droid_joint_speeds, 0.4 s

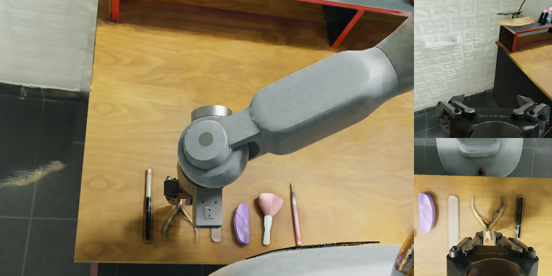R joints -157 -83 90 112 -9 -20 -64, 286 27 19, 10 -2 -100, 6 100 -1, 19. L joints 135 -40 -114 -91 -40 24 77, 298 588 283, 72 -39 -57, -47 -88 1, 102. Camera 5 197 849, 44 -25 -86, -11 -97 22

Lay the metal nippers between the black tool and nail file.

[0.24, 0.20, 0.17, 0.20, 0.14, 0.10, -0.12, 0.63, 0.00, 0.00, 0.00, 0.00, 0.00, 0.00, 0.00, 0.00]
